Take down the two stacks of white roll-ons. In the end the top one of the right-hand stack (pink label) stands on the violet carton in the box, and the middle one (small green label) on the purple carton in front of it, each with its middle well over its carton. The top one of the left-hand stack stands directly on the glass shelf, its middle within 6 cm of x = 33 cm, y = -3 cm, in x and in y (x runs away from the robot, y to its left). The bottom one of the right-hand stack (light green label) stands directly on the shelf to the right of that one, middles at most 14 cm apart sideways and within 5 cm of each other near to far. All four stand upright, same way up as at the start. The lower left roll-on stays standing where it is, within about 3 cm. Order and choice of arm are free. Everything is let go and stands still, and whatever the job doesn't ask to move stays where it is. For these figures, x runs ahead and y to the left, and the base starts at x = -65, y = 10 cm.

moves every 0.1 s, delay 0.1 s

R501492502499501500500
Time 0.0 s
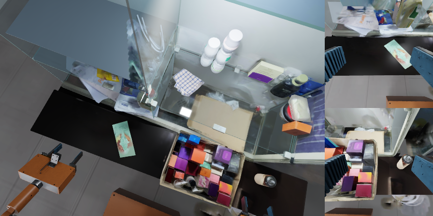C576 R586688207523568570595501468088e549651082 L401700254524568570594500467088e352654130 E500545

R500489501498502500500
R502474505497503500495
R503462508495504501495
R506446514495506501492
R507440516494507501494
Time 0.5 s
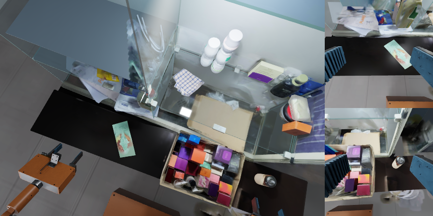C576 R591671209527574562592500460080e551646094 L401700254524568570594500467088e352654130 E500545

R506439516494507501492
R506438517495507501494
R506438518495506501492
R506440519495506501495
R507454526496504501500
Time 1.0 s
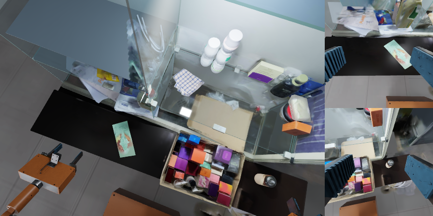C576 R599637215532580551585500447067e558631120 L401700254524568570594500467088e352654130 E500545

R506464533498502501500
R504480526
R502492519
R499499509
R497503502
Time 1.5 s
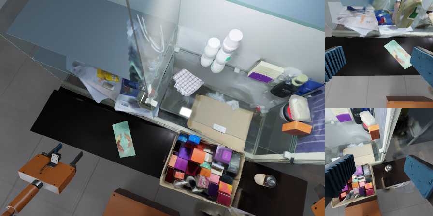C576 R605626225532581549583501445067e563618133 L401700254524568570594500467088e352654130 E500545

R497504500
R497504499
R497505499
R497505500
R497504500
R497504499
R497505499
R497505500
R497504500
R497504499
R497505499
R496505500
R496505499
R497504499
R497504500
R497505500
R497505499
R497505499
R497504500
R497504500
R497504499
R497505499
R497505500
R496505500 B505500505
R497504499 B510499510
R497504499 B515499514
R497505500 B518499516
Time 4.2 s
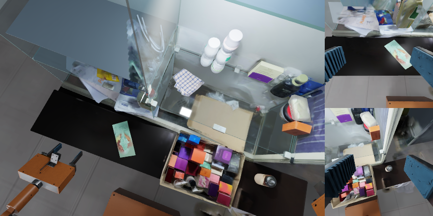C576 R605626228531581549584501446067e563618136 L400700255523568570595500468088e352654130 E500545

R497505500 B518499517
R497504499 B518499517
R497504499 B518499517
R496505499 B518499517
R496505500 B518499518
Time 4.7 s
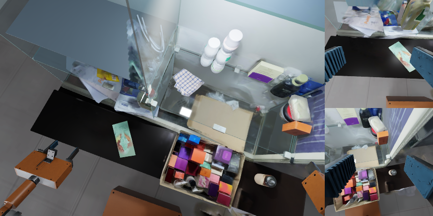C576 R601626241529581551586501449067e563618147 L395700259520568571596500472088e353654132 E500545

R497505500 B518499518
R497504499 B518499518
R497504499 B518499517
R497505500 B519499517
R497505500 B519499517
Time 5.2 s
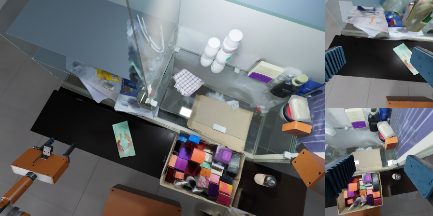C576 R597626253527581552588501453067e564618157 L391700262517568572597500476088e354654134 E500545

R497504499 B519499517
R497504499 B518500518
R497505499 B518500518
R496505500 B518500518
R497505500 B518500517
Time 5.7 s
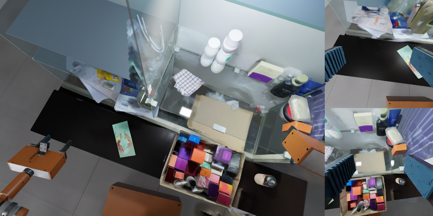C576 R593626265525581553590501457067e563618168 L386700265514568572598500480088e355654136 E500545

R497505499 B518501517
R497504499 B519501517
R496504500 B519501517
R496505500 B519501517
R497505499 B519500518
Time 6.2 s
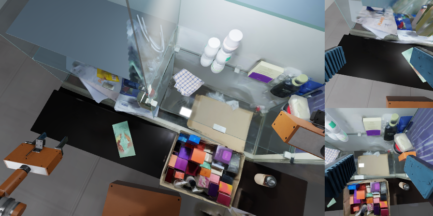C576 R588626276523581554592501461067e562618178 L381700268511568573599500485088e355654137 E500545

R497504499 B518501518
R497504500 B518501518
R497505500 B518501517
R497505499 B518501517
R497504499 B519500517
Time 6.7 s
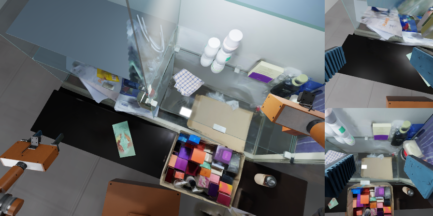C576 R583626287520581555593501464067e561618188 L377700271509568573599500488088e356654139 E500545

R497504499 B519500517
R497505499 B519500518
R496505500 B519501518
R496505500 B518501517
R497505499 B518501517
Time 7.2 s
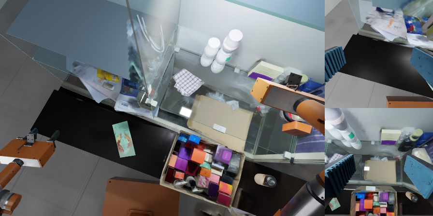C576 R576626299518581556595501469067e559618199 L371700274505568574600500493088e356654141 E500545

R497505499 B518501517
R497504500 B519500517
R497504500 B519500518
R497505499 B519500518
R497505499 B519501518
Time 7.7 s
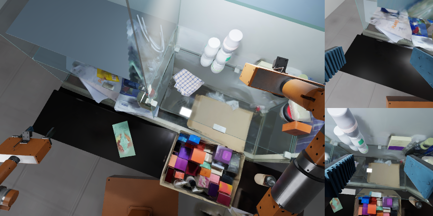C576 R570626309516581556596501472067e557618209 L366700276502568574600500497088e356654143 E500545

R497505500 B519501517
R496504500 B519501517
R496504499 B519500517
R497505499 B518500517
R497505499 B518500518
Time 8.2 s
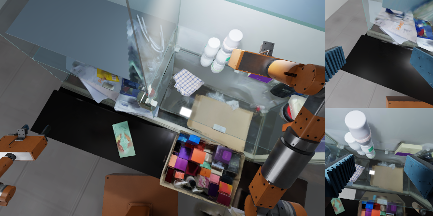C576 R563626321513581557597501477067e554618220 L360700278499568574600500501088e357654145 E500545

R497505500 B518501518
R497505500 B514501513
R497504499 B509501508
R497504499
R497505500
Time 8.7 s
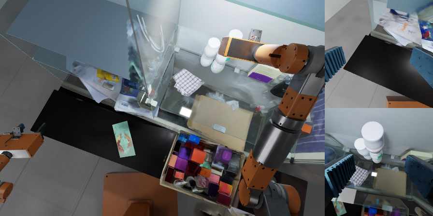C576 R557626328511581557598501480067e552617227 L356700279497568574600500505088e357654146 E500545

R497505500
R497504499
R497508506
R497513514
R497519525498499500500
R497524535
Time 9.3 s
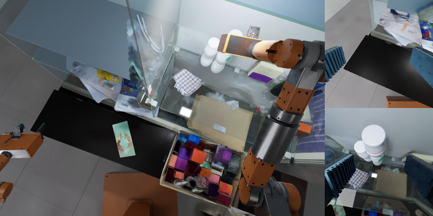C576 R558629335512581557598500480067e551615229 L356700280497568574600500505088e357654146 E500545

R499522529
R500518522
R500514515
R499511510
R498508504499499500460
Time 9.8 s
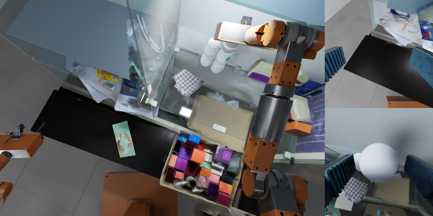C576 R558635347511581557598500480067e551609234 L356700280497568574600500505088e357654146 E500545

R497506501498499500460
R497505500499499501460
R497505499500499501460
R497505498499500500460
R496505499499500500460e494500500
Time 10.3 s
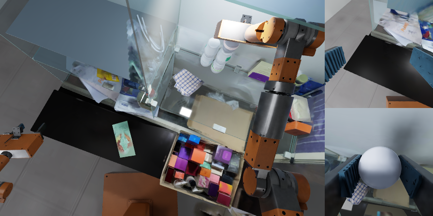C576 R558636348511582557598500480045e551608234 L356700280497568574600500505088e357654146 E500545

R496505500
R496505499
R497505499
R497505499
R496506499
R496505499
R497505499
R497505499
R497505498
R497505499
R496506499
R496505499
R497505499
R497505499
R497505499
R497505499
R498503499
R498502499
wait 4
R499494497
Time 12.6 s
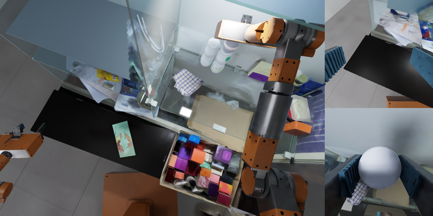C576 R559636348512582557598500480045e550609234 L356700280497568574600500505088e357654146 E500545

R498488494
R494490482501496500490
R489494471501493500490
R485498458500489500490
R481502446500486500490
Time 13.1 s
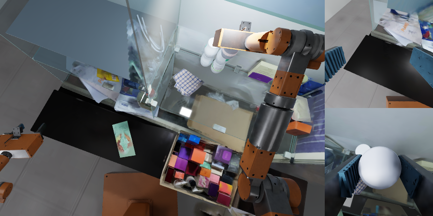C576 R553632335505582557600500491045e551617227 L356700279497568574600500505088e357654146 E500545

R480511442500481500490
R479519442500476500490
R479523443501473500490
R480528444500472500490
R480530443499472500490
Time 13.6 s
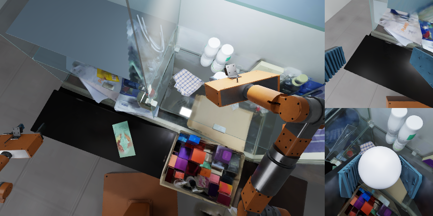C576 R541642304478582553593500538046e557635208 L356700279496568574600500505088e357654146 E500545

R480528443500472499490
R480529442500473499490
R480530442499473500490
R480529444499472500490
R480530444499472500490
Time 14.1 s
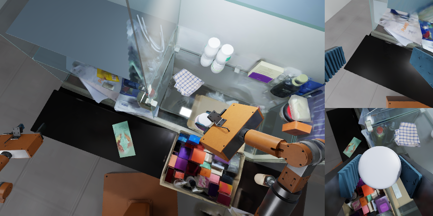C576 R530657273454582534559500580046e566645186 L356700279496568574600500505088e357654146 E500545

R483540452499477500490
R486549460500481500490
R491557473499488500490
R496564483499494499490
R497558491499497500490
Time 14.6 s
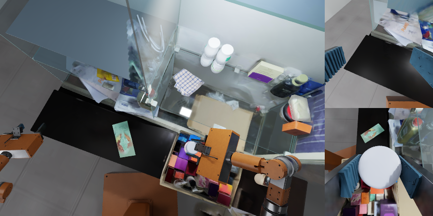C576 R524683256446582520532498595046e569650170 L356700279496568574600500505088e357654146 E500545

R499551495
R499536498
R499522499
R500510500
R500502500
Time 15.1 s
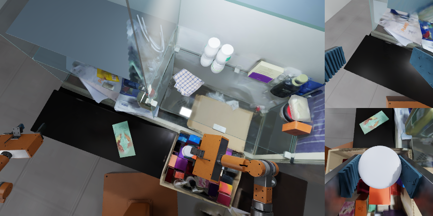C576 R524701254446582517532501595046e568651163 L356700279497568574600500505088e357654146 E500545

hold
hold
R500507500
R500514500
R498526500
R498537501501500500490
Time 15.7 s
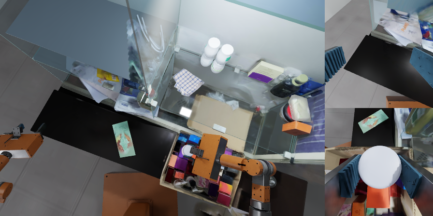C576 R524705255446582518531499595045e567651163 L356700279497568574600500505088e357654146 E500545

R499540499
R499540498
R499529499
R499519497
R500513500
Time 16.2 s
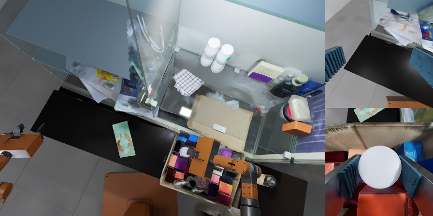C576 R524724255446582518531499595045e564652163 L356700279497568574600500505088e357654146 E500545

R500510500
R500505500500500500514
R499501500500500499514
R500501500500499499511
hold
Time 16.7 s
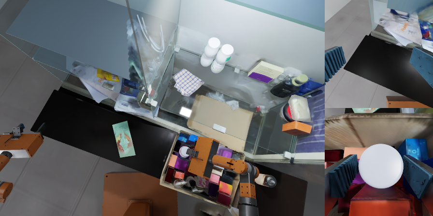C576 R524727255446582518531499595058e564652163 L356700280497568574600500505088e357654146 E500545

hold
hold
hold
R500492500
R500484500
R501468500
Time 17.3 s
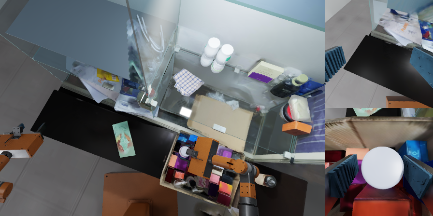C576 R523723255446582518531499595058e564652163 L356700280497568574600500505088e357654146 E500545

R501455500
R504444505500503501500
R506437509500505501500
R512437518501508501500
R516439525502512502500
